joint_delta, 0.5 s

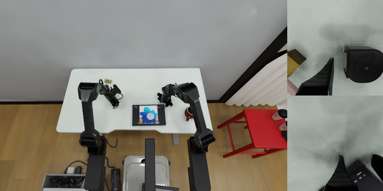R joints 23 143 -77 -2 31 71, 349 -143 16, -1 -1 -100, -71 -71 1, 52. L joints -3 135 -64 -17 18 65, 370 254 30, 10 -16 -98, -80 -61 1, 92. Camera -194 20 1196, 46 0 -89, 0 -100 0

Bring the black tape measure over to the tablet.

R500500500500500500499 L494511497495495506464
